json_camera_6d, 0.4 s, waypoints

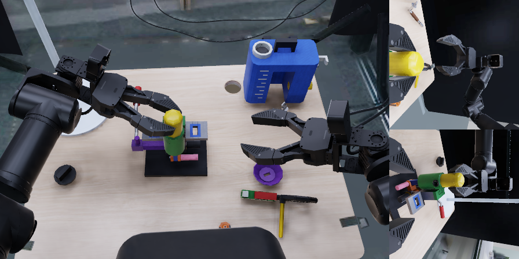R 118 9 847, -87 -11 47, 37 -78 50, 73. L -47 -17 845, 92 39 6, -31 80 -51, 38. Camera 906, 0 -54 -84
{"right": {"position": [0.118, 0.009, 0.847], "rotation": [-0.316, -0.613, -0.724, 0.368, -0.783, 0.501], "gripper": 0.073}, "left": {"position": [-0.047, -0.017, 0.845], "rotation": [0.244, -0.449, -0.860, -0.311, 0.803, -0.508], "gripper": 0.038}}

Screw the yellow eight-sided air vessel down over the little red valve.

{"right": {"position": [0.117, 0.009, 0.847], "rotation": [-0.315, -0.612, -0.725, 0.368, -0.783, 0.501], "gripper": 0.074}, "left": {"position": [-0.049, -0.019, 0.845], "rotation": [0.244, -0.447, -0.861, -0.305, 0.807, -0.505], "gripper": 0.056}}
